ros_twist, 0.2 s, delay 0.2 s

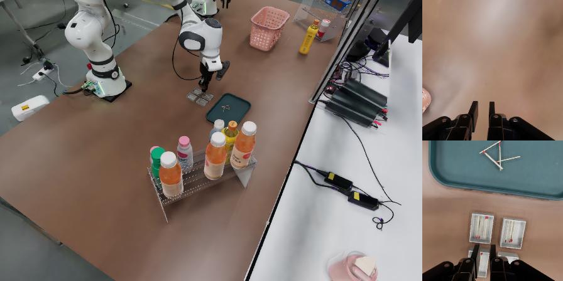R 449 -311 66, -7 0 -100, 10 -100 0, 16. L 320 124 292, 4 -7 -100, -80 -60 1, 18. Camera 888 -1139 884, -24 54 -81, 87 49 6

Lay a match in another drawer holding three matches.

right_twist: {linear: {x: 0.096, y: -0.025, z: -0.004}, angular: {x: 0.08, y: -0.05, z: 1.28}}
right_gripper: {position: 0.016}
left_twist: {linear: {x: 0.000, y: 0.000, z: 0.000}, angular: {x: 0.00, y: 0.00, z: 0.00}}
left_gripper: {position: 0.018}
